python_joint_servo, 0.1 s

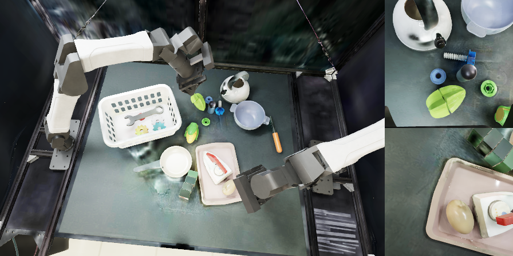R joints 31 83 54 -37 7 -5, -107 -204 90, -8 43 -90, 87 47 14, 50. L joints 26 125 113 -49 13 14, 225 27 118, 4 -52 -85, -98 -19 7, 41. Camera -259 -10 832, 41 2 -91, 9 -100 2
right.servo_j([0.536, 1.443, 0.948, -0.641, 0.117, -0.093])
right.gripper.move(0.050)
left.servo_j([0.449, 2.182, 1.972, -0.857, 0.226, 0.244])
left.gripper.move(0.041)

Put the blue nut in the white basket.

left.servo_j([0.444, 2.298, 2.116, -0.890, 0.156, 0.097])
